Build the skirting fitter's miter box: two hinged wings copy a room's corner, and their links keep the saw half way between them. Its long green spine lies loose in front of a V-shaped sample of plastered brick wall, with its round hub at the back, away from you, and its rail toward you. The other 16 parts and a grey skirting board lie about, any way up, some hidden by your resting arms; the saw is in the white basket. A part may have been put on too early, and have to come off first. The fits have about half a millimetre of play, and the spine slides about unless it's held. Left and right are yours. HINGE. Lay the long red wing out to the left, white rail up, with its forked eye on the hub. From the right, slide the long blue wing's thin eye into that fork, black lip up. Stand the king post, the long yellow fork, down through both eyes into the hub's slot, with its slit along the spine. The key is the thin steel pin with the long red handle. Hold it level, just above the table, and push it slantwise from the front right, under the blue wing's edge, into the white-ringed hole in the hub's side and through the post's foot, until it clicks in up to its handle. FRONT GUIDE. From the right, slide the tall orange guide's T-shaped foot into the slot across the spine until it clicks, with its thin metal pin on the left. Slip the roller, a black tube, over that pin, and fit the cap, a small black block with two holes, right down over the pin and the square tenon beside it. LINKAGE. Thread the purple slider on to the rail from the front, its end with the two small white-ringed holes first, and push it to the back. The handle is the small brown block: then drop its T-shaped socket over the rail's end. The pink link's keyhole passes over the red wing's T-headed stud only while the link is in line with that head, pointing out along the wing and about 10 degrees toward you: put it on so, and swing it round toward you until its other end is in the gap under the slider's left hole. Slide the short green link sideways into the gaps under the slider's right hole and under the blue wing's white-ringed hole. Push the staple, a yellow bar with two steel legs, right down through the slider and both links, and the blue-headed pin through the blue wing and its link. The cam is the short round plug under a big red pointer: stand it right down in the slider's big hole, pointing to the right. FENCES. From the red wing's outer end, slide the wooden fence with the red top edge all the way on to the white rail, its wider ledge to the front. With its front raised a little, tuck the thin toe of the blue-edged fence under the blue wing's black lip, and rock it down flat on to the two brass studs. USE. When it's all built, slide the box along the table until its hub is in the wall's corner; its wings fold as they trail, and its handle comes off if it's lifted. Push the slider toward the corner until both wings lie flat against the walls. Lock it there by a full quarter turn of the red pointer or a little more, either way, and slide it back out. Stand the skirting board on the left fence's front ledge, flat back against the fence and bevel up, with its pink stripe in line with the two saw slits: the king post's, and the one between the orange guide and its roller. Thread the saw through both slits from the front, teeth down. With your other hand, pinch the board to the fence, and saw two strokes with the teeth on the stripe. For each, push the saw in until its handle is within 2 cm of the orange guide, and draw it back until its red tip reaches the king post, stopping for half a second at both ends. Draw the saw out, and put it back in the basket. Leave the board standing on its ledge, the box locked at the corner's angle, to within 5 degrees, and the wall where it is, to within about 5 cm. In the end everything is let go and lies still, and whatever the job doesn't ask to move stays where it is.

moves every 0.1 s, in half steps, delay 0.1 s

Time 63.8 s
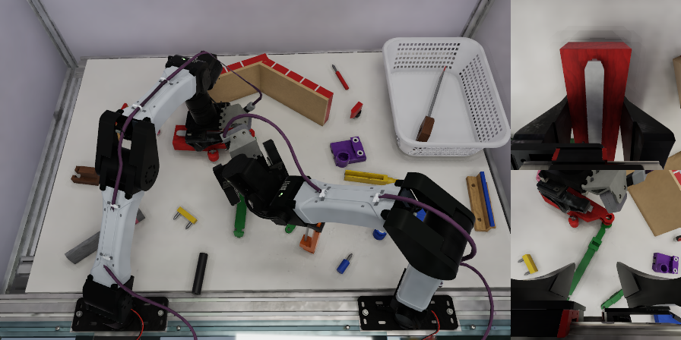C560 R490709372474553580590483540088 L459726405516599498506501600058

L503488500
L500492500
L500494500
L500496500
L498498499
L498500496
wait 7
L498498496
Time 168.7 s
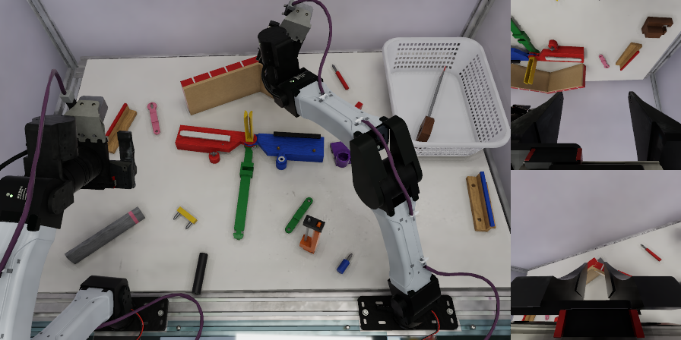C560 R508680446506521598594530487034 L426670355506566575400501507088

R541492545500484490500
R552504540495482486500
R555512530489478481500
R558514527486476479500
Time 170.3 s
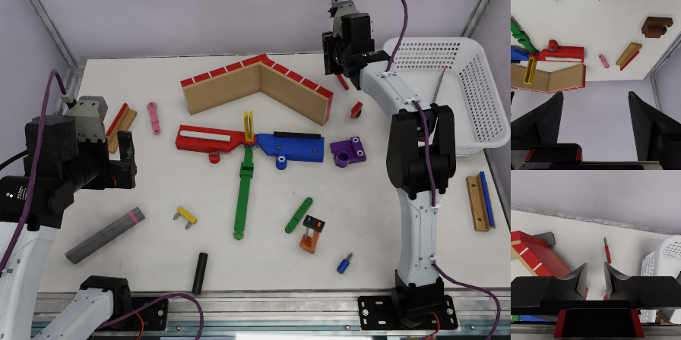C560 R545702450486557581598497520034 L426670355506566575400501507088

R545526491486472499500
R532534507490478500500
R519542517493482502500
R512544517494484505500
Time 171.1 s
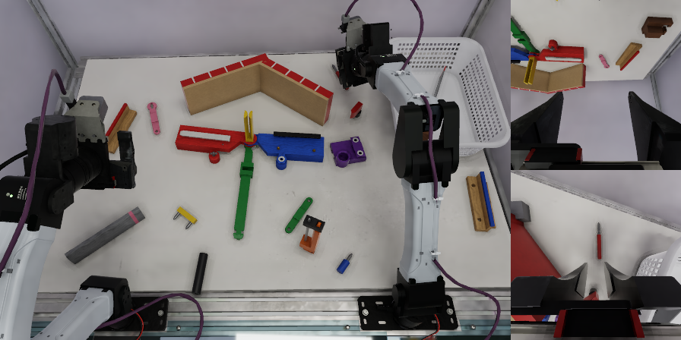C560 R554716450478567571594496533034 L426670355506566575400501507088

R505496519505494506500
R506494522505496506500
R509494525507496508500
R509492525508496506500
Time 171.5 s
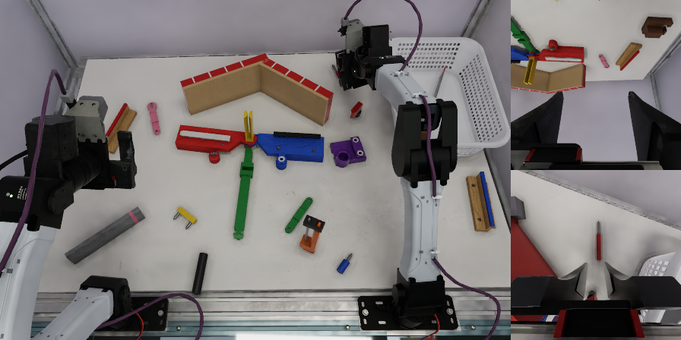C560 R555719450477568570594496534034 L426670355506566575400501507088

R507488523508496506500
R507482521508496506500
R504478518507498508500
R504476518507498508500
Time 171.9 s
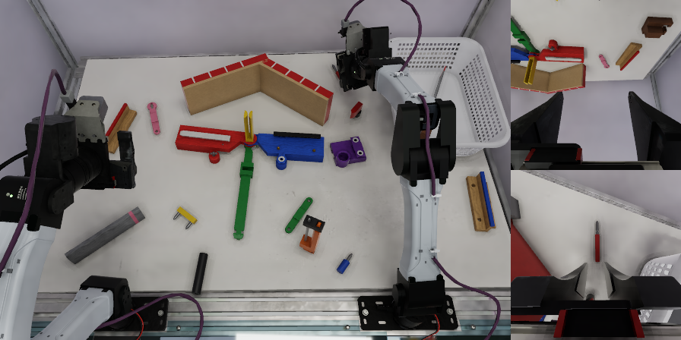C560 R555721452477568570594496534034 L426670355506566575400501507088

R504474518507498508500
R504476518507498508500
R504482511505498506500
R502492504
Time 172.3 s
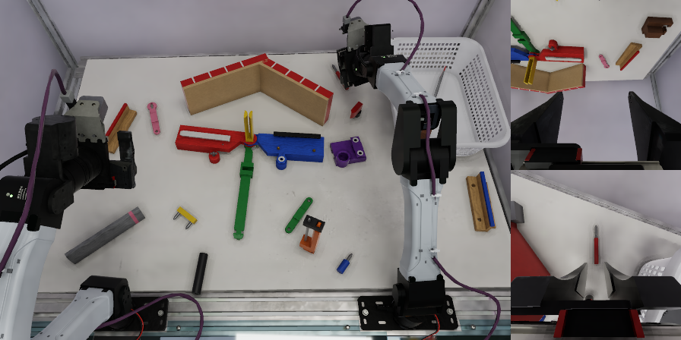C560 R555719453476566571594497535034 L426670355506566575400501507088

hold
R494500501
R496500499
hold
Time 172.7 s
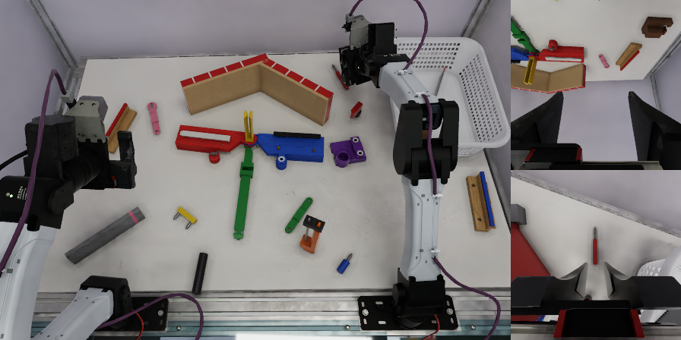C560 R556718454474565571593498535034 L426670355506566575400501507088

hold
R496512505501500498500
R494524511504500498500
R497526510
R499534504
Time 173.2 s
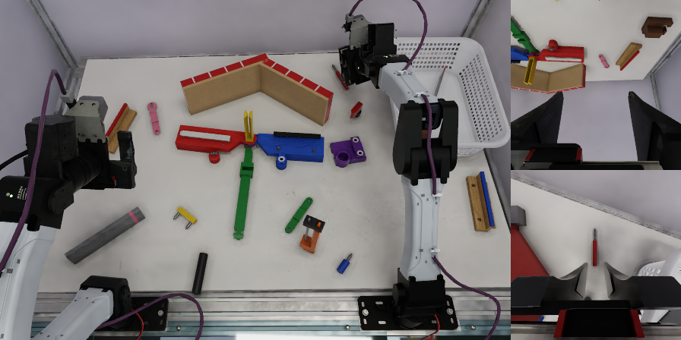C560 R556719455474564572593498536034 L426670355506566575400501507088

R500534497
R501536493497502498500
R501538488494502498500
R501542486492502497500
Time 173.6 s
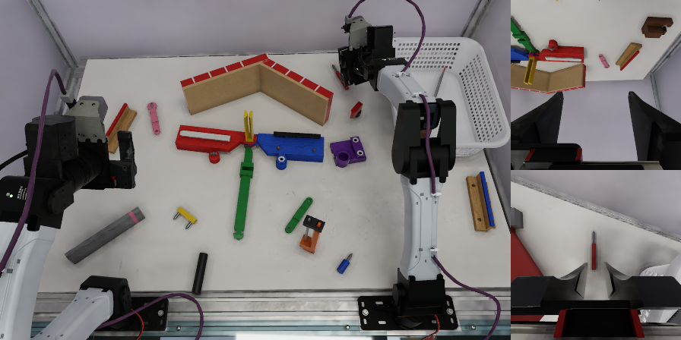C560 R556720457474562574593497536034 L426670355506566575400501507088

R501544486491500495500
R501544483490502497500
R501544483490502497500
R501542483492502497500
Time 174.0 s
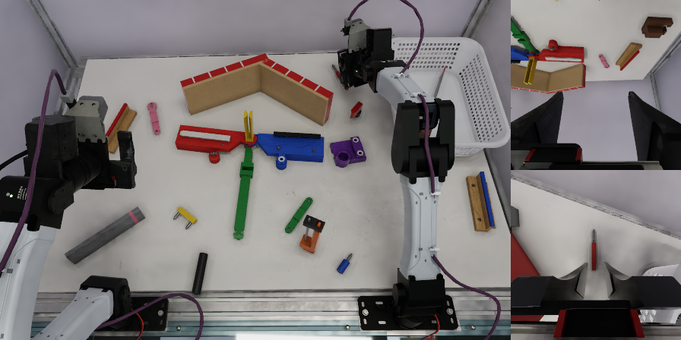C560 R556722456474563574593497536034 L426670355506566575400501507088

R501536483492502497500
R501534483492500497500
R501528486492502497500
R500526487494502498500
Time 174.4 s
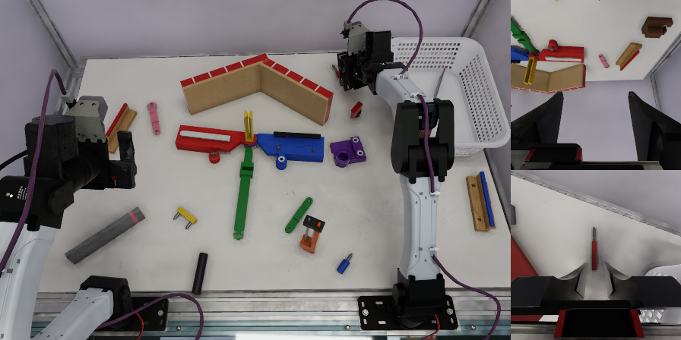C560 R556724456474563573593497536034 L426670355506566575400501507088

R500526487494502498500
R501526486494500498500
R500524487492500497500
R500516490
R501508496
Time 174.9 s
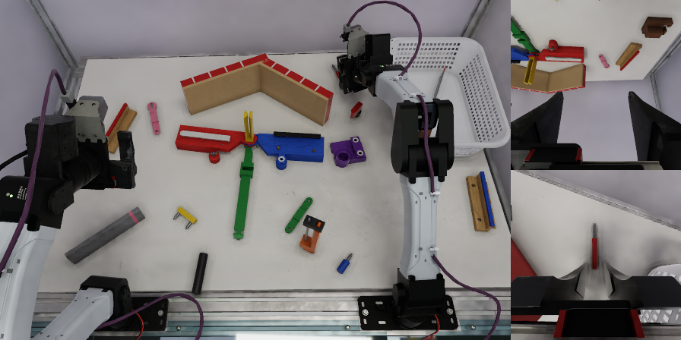C560 R556726455474565572593498536034 L426670355506566575400501507088

R501504496
R498502496
R498502496
R500502497
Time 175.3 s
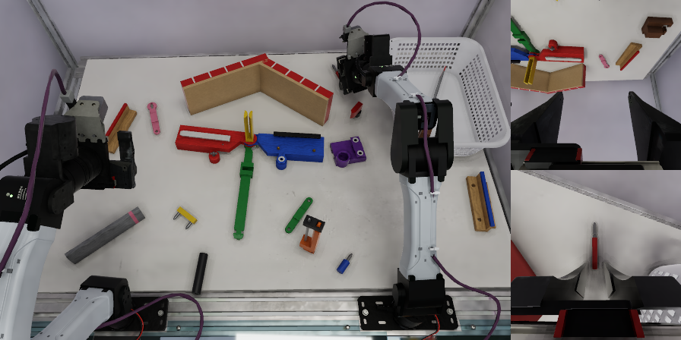C560 R556727455474565572593498535034 L426670355506566575400501507088

hold
hold
hold
R503496502
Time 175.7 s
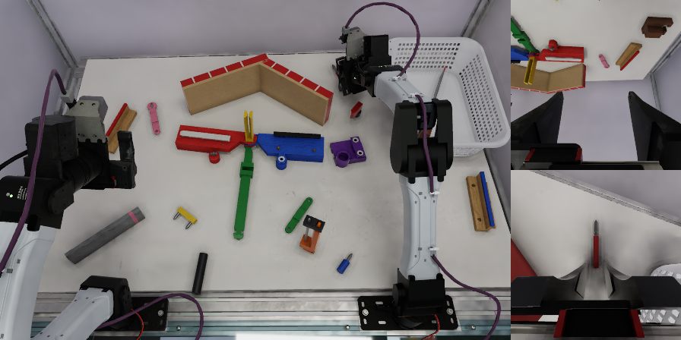C560 R556728454474566571593498536034 L426670355506566575400501507088

R502496501
R502496501
R502496501503500500467
R503496502503500500467
R502496501502502501480
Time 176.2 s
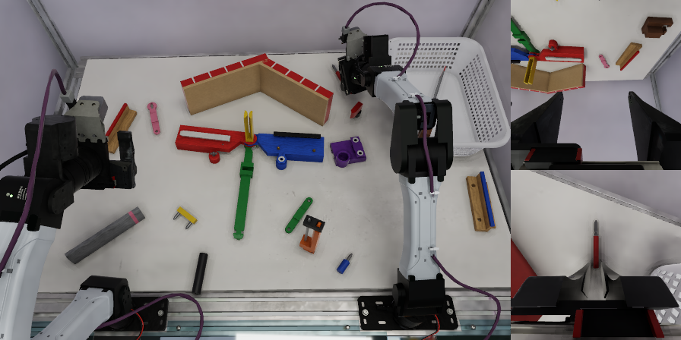C560 R556728454475566571593498536016 L426670355506566575400501507088

R502496501502502501491
R502496501502502501491
R502496501502502501491
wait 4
R500482500 L514514521502500504466
R500466500 L530528543504500505466
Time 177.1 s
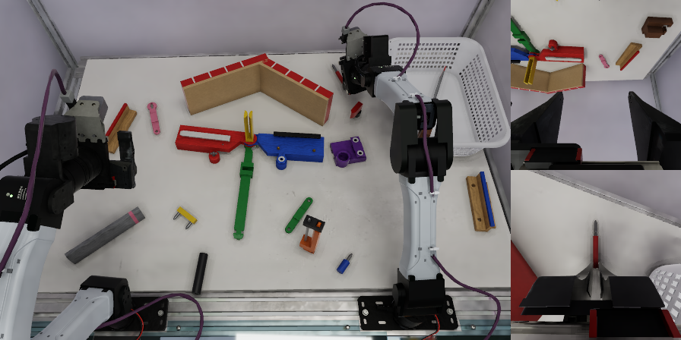C560 R556728454475566571593497536010 L426670355506566575400501507088

R500464500 L532532547504498505476
R496444505504500501491 L537538554506494505500
R493426509509500502491 L539536558511488506500
R491408515512500501491 L548536560515488507500
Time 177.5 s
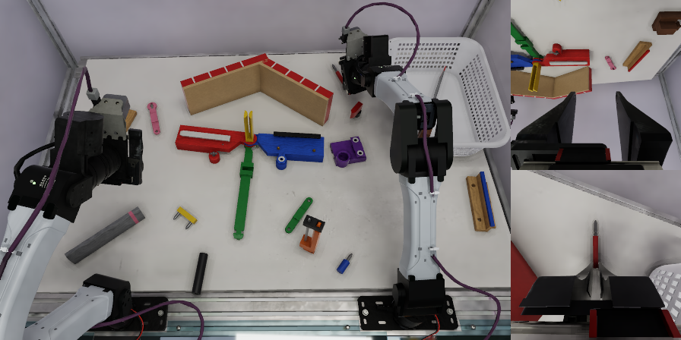C560 R556728454475566571593497536010 L433676360507567574401496512054

R484380523520500503491 L558534555519488505500
R480354530528500504491 L558534552520486503500
R473340532532498504491 L560534546522484502500
R475358526528498504491 L537518537518484499500
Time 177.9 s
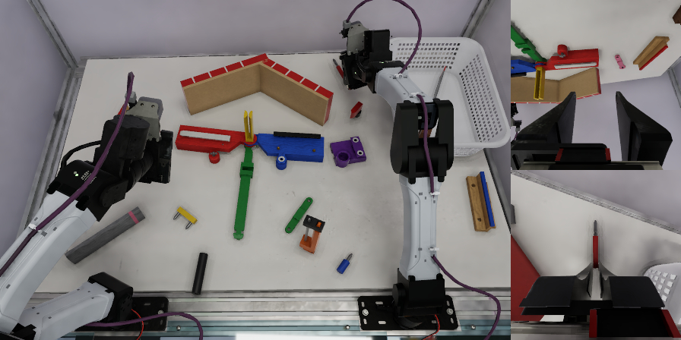C560 R556722456475564573594497535010 L443684366505564577401491514054

R473354525529498505491 L541518529521484499500
R473354519529498505491 L547522521522486497500
R471346518531498506491 L562534515524486498500
R475358516529498505491 L546528513517488498500
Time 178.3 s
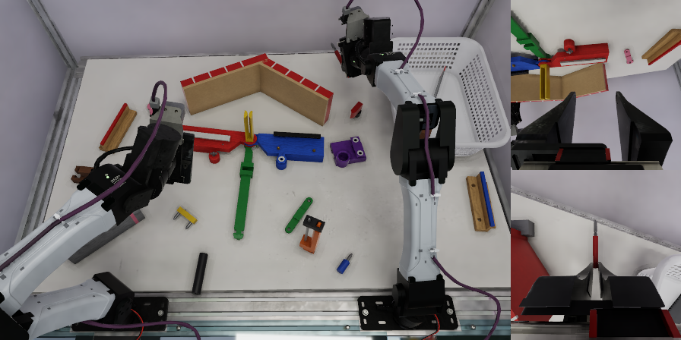C560 R553713458475558577594495535010 L451687369503559581401489512054

R464354505529498505491 L541522509521486496500
R454352495526498505491 L543518503525484491500
R443348486528496506491 L557530491526488492500
R434356471522494507491 L567540479526490492500
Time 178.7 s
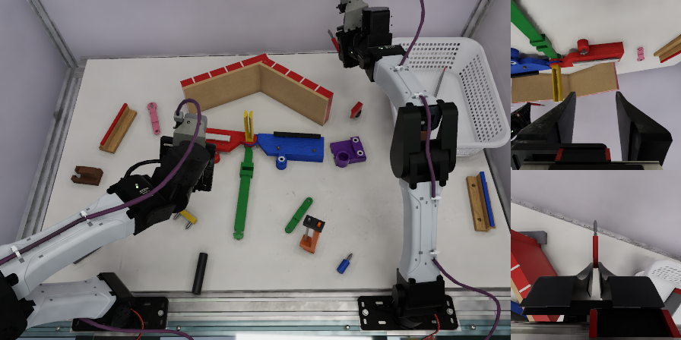C560 R549701459473552581594493535010 L462693368504552585402487512054

R431368459519494507491 L558538477529488489500
R434386449512496507491 L554530473531486486500
R436412438506496505491 L547526465533486483500
R437428434504496505491 L543526460533486480500
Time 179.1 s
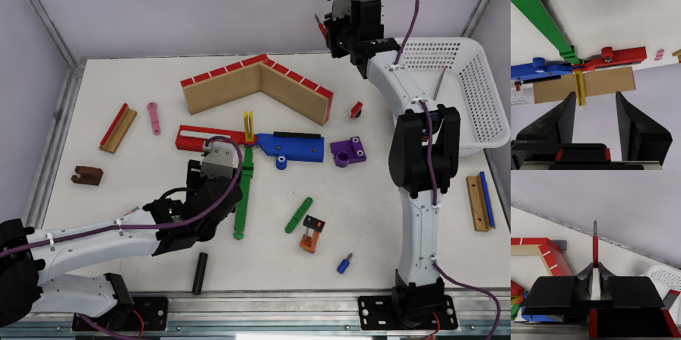C560 R538686454469545584592493538010 L474702361507543590402487514054

R441442426499496504491 L537528455533488480500
R443448420496496505491 L527530452532488479500
R445448417495496504491 L520530452531488476500
R448452414495496504491 L512530451530488475500
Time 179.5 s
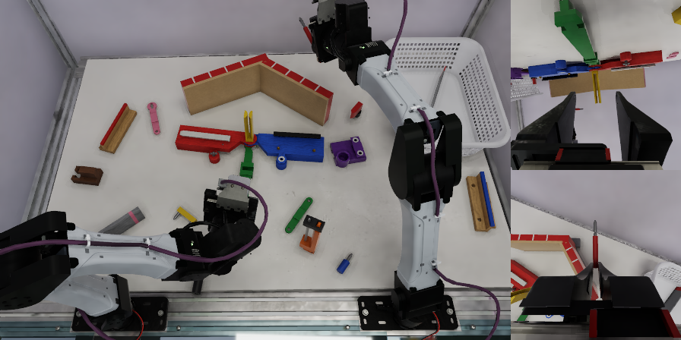C560 R530682446466545583591494540010 L482708353511533594402489516054

R451456409495496504491 L500534470523486477500
R455464407493496502491 L490538490517486481500
R460470408492498501491 L483540502512486484500
R464474406492498501491 L482526507510486487500
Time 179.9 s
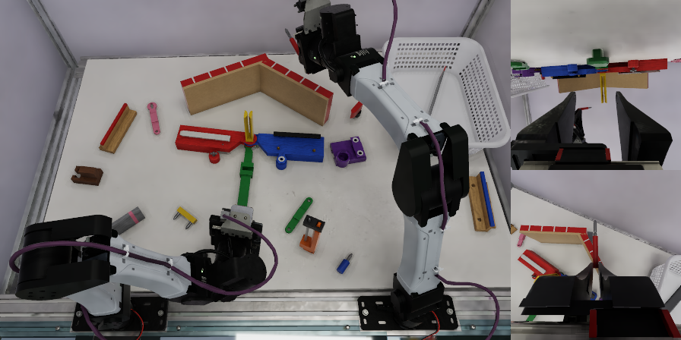C560 R520678432463549579590497544010 L486716346514523596401495516054

R466480403493498499491 L488508506509488489500
R470486401491496498491 L488492506507490491500
R475486402491496498491 L486492505505492494500
R478490404491496498491 L482498504504492498500
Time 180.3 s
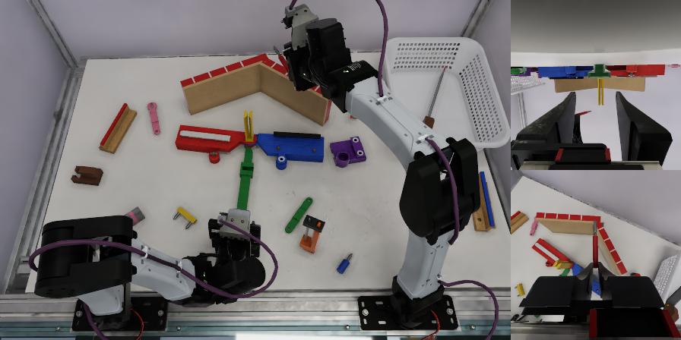C560 R514678418461553576588498547010 L486718346513520597401499514054

R481496404491498498491 L483500502504492501500
R483504404490498497491 L483500502504494501500
R486510403490496497491 L487500500
R489512406490496497491 L492502501
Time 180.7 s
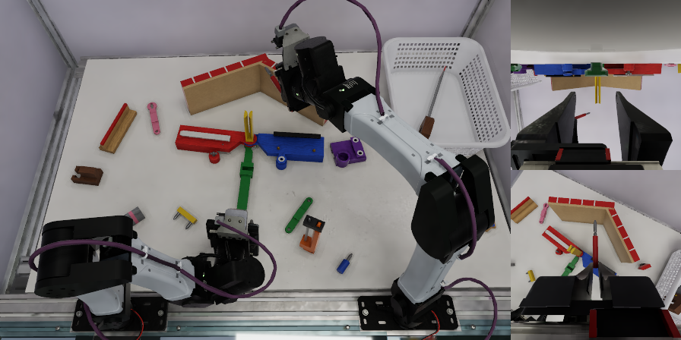C560 R509680404459557571587499550010 L484718347511518598401500511054

R494520407491498495491
R494526412492498497491
R494532412492498497491
R496544426494498495491
